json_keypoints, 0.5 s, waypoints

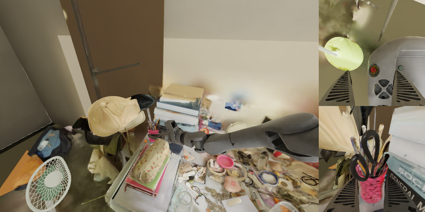R 689 52 63, 63 66 -41, 73 -69 1, 78. L 162 250 -256, 18 1 -98, 1 -100 0, 119. Base. Camera 47 23 645, 86 -1 -51, -1 -100 0
{"right": {"points": [613.4, -27.5, 111.6, 653.5, 85.4, 62.4, 724.4, 18.2, 63.0]}, "left": {"points": [141.1, 249.7, -138.1, 162.8, 180.8, -256.5, 162.0, 319.9, -255.9]}, "base": [0.0, 0.0, 0.000]}

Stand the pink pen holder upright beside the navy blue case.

{"right": {"points": [613.7, -26.9, 111.8, 647.8, 91.7, 63.2, 730.3, 14.3, 63.8]}, "left": {"points": [141.0, 249.9, -138.2, 162.5, 181.0, -256.7, 161.9, 320.1, -256.0]}}
